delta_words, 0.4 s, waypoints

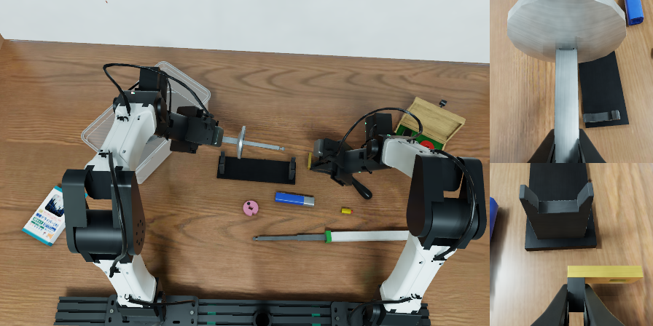R 202 894 385, -74 66 14, 15 -4 99, 10. L -66 777 410, 68 72 14, -16 33 -93, 14. Camera 933, 1 91 41, 100 -2 0

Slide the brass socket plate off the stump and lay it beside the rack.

R left 2 down 27 near 13 tipnear 3 ccw 1 tipleft 2 close 10 L right 0 close 14
